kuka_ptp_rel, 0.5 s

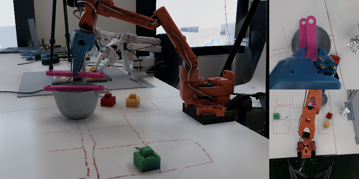R joints 17 34 -51 93 -86, 269 -98 111, 25 -12 -96, -27 -96 5, 21. Camera 348 574 233, -30 -92 -25, -95 31 0

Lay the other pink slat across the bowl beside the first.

PTP_REL {A1 2.28, A2 2.44, A3 0.95, A4 -1.90, A5 -0.07}
GRIP(0.0)
